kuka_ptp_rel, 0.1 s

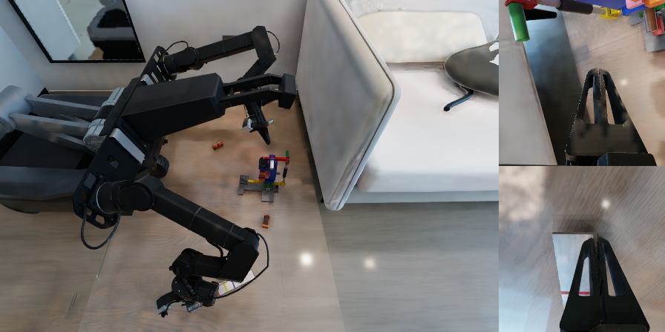R joints -38 126 -24 -82 38 141, 98 -505 31, 1 3 -100, -47 88 2, 2. L joints -46 89 -34 -68 10 116, 335 65 212, 45 -57 -69, -73 22 -65, 0. Camera 287 -663 980, -2 61 -79, 100 5 1

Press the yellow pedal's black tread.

R: PTP_REL {A1 2.85, A2 -2.88, A3 0.62, A4 2.66, A5 -2.14, A6 -2.17}
R: GRIP(0.0)
L: PTP_REL {A1 -0.86, A2 2.48, A3 -0.50, A4 -0.68, A5 4.46, A6 3.91}
